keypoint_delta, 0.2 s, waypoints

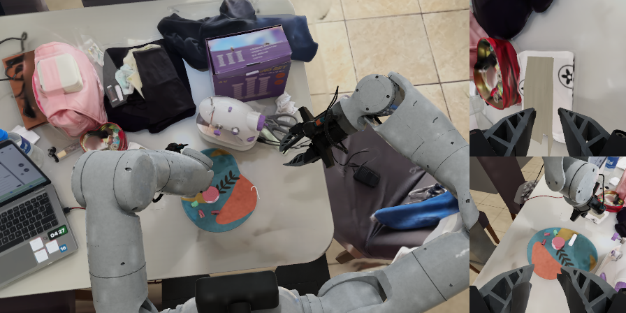R 107 970 332, -71 65 -28, -36 0 93, 30. L -275 1173 365, -61 74 28, 68 67 -30, 24. Camera 1214, -2 95 32, 100 2 0

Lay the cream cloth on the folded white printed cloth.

R500500500502501496499500504 L500500500503503499497497501
